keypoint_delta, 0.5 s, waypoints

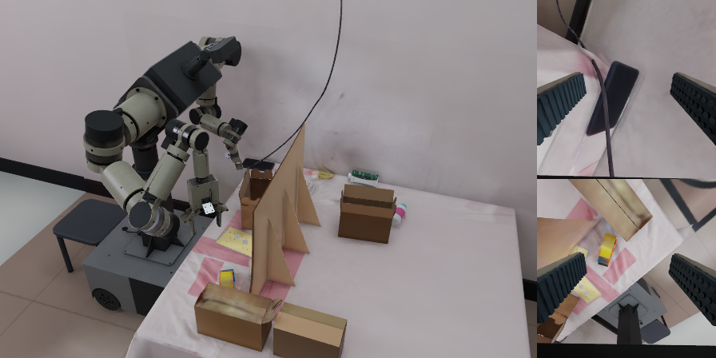R -191 943 1106, -2 100 -1, -90 -2 -44, 76. L -147 1242 1998, 7 69 72, -19 -70 69, 75. Camera 1325, 0 56 83, 100 0 0

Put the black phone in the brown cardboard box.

L483538487543468508509491516
